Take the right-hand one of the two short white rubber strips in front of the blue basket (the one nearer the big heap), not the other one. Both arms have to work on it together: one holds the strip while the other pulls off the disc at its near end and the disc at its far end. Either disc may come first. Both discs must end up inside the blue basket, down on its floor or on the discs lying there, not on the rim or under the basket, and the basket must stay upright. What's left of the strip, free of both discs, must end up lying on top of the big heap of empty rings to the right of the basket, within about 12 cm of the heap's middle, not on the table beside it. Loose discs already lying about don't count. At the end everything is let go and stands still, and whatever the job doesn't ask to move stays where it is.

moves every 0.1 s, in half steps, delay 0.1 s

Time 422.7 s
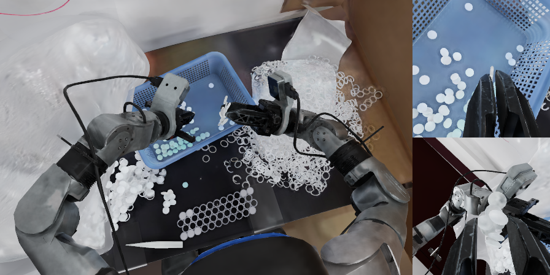C573 R506629301407463504474573563023e572630262 L491658309549576543583474452002e444608255

R495494505486500504490e490516493 L496508515501496502500
R495496505486500504490 L501514513
R495494505486500504490 L504520509498498501500
R495494505486500506490 L501520511
R496492505488500507490 L500520508498498501500
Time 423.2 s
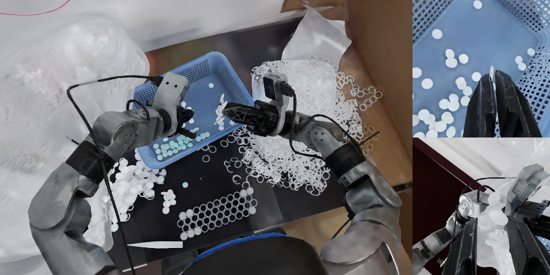C573 R505629302408461509471579554023e570633261 L490661311546577543585474454002e446612256

R495494503488500507490 L500518506
R495494503490502505490e488516490 L500516506499498502500e510518503
R497494503493502504490e486518490 L503514505e510518503
R496494501493500502490 L503510505499498502500
R497496503496500501490 L497506510
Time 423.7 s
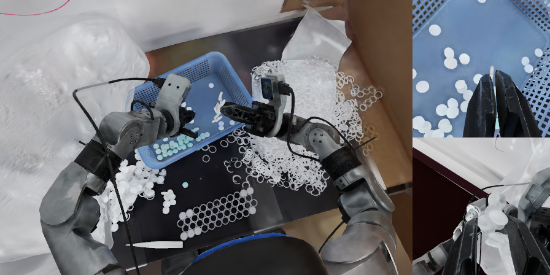C573 R504629303410458513469582548023e568635260 L491665312546578543586473456002e448615257

R494496500493498502490 L500510506
R496496501493498504490 L501512504
R496494501492500506490 L503512503498500501500
R496494501492500506490e486514492 L503512503
R496492501492500506490e484516491 L503512503
